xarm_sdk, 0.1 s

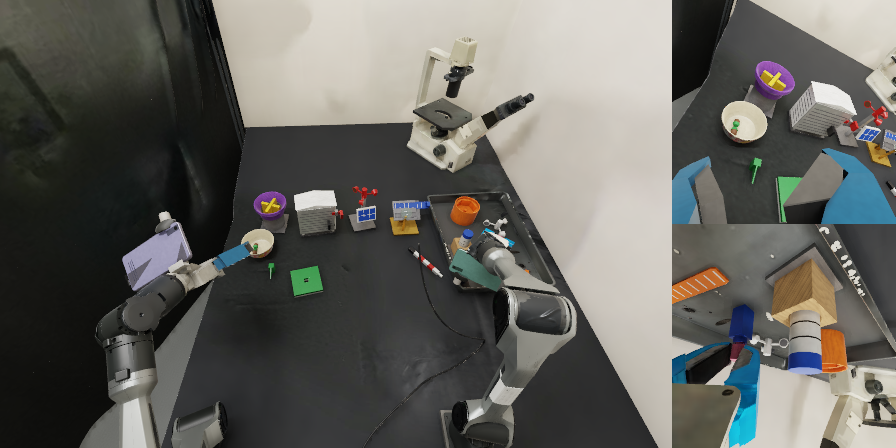R 499 -503 80, 55 -53 -65, 67 74 -4, 15. L 331 259 268, 87 -16 -47, 9 -88 46, 126. Camera -112 -6 858, 66 1 -75, 1 -100 -1
right.set_servo_cartesian([499.0, -502.9, 79.7, -176.9, 49.6, 140.5])
right.set_gripper_position(84)
left.set_servo_cartesian([330.7, 258.5, 268.5, 135.4, -48.8, 42.3])
left.set_gripper_position(708)

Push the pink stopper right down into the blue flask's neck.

right.set_servo_cartesian([496.1, -505.0, 74.1, -176.0, 49.5, 140.8])
right.set_gripper_position(0)
left.set_servo_cartesian([330.8, 258.7, 268.4, 135.4, -48.9, 42.3])
left.set_gripper_position(712)
